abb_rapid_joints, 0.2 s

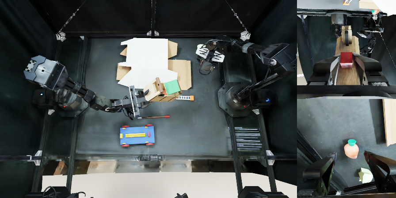R joints -54 -4 42 0 52 -120, 220 -311 40, 0 -1 -100, 39 92 -1, 61. L joints -18 8 49 142 57 19, -39 7 167, 21 -97 -8, 98 21 0, 22. Camera -315 26 1022, 30 0 -95, 0 -100 0
T_ROB_R: MoveAbsJ [-54.2,-4.1,42.3,-0.3,51.6,-120.0], vmax, fine, tool0;
T_ROB_R: g_MoveTo 60.8;
T_ROB_L: MoveAbsJ [-18.0,7.7,48.9,142.3,56.7,19.0], vmax, fine, tool0;
T_ROB_L: g_MoveTo 22.2;

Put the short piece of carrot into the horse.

T_ROB_R: MoveAbsJ [-53.5,-2.0,43.6,-0.3,48.3,-119.2], vmax, fine, tool0;
T_ROB_R: g_MoveTo 61.0;
T_ROB_L: g_MoveTo 0.0;
